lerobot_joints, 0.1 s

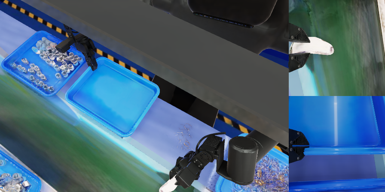R joints 58 -25 -52 -124 -25 70 51, 87 -489 32, 25 29 -92, -9 -94 -32, 3. L joints -6 25 -23 -121 75 74 55, 385 98 39, 48 -17 -86, -32 -95 1, 24. Camera 452 -5 867, -37 -19 -91, -45 89 0
{"right_j1.pos": 57.8, "right_j2.pos": -25.2, "right_j3.pos": -52.0, "right_j4.pos": -123.9, "right_j5.pos": -25.0, "right_j6.pos": 70.3, "right_j7.pos": 51.2, "right_grip.pos": 3, "left_j1.pos": -6.0, "left_j2.pos": 25.1, "left_j3.pos": -22.6, "left_j4.pos": -120.9, "left_j5.pos": 74.5, "left_j6.pos": 74.2, "left_j7.pos": 55.2, "left_grip.pos": 22}

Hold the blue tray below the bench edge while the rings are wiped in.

{"right_j1.pos": 63.3, "right_j2.pos": -21.4, "right_j3.pos": -53.1, "right_j4.pos": -124.0, "right_j5.pos": -23.9, "right_j6.pos": 64.7, "right_j7.pos": 53.0, "right_grip.pos": 0, "left_j1.pos": -6.8, "left_j2.pos": 27.2, "left_j3.pos": -23.7, "left_j4.pos": -121.7, "left_j5.pos": 73.9, "left_j6.pos": 75.2, "left_j7.pos": 52.3, "left_grip.pos": 8}
